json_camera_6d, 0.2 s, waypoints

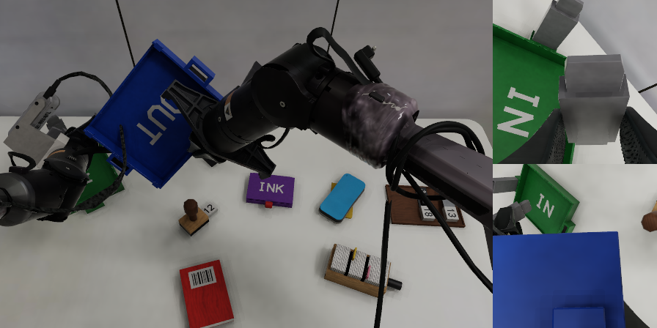R -65 -24 547, -50 22 84, 74 62 27, 3. L -308 -33 713, -28 -29 92, 62 -78 -6, 31. Camera 688, 0 -59 -80
{"right": {"position": [-0.065, -0.024, 0.547], "rotation": [0.460, -0.754, 0.470, 0.737, 0.619, 0.272], "gripper": 0.003}, "left": {"position": [-0.308, -0.033, 0.713], "rotation": [-0.733, -0.553, -0.397, 0.621, -0.782, -0.058], "gripper": 0.031}}

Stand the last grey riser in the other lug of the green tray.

{"right": {"position": [-0.065, -0.024, 0.546], "rotation": [0.460, -0.754, 0.469, 0.736, 0.619, 0.273], "gripper": 0.000}, "left": {"position": [-0.304, -0.009, 0.707], "rotation": [-0.565, -0.683, -0.464, 0.743, -0.665, 0.075], "gripper": 0.000}}
